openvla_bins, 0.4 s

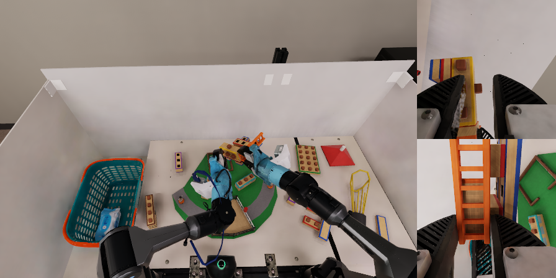R 122 58 753, -50 -29 82, 42 75 52, 31. L 45 60 763, 4 -65 76, -36 -72 -59, 28. Camera 905, -1 -63 -78

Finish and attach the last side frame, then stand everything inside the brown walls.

128 128 128 128 128 128 0 132 137 130 117 134 121 76
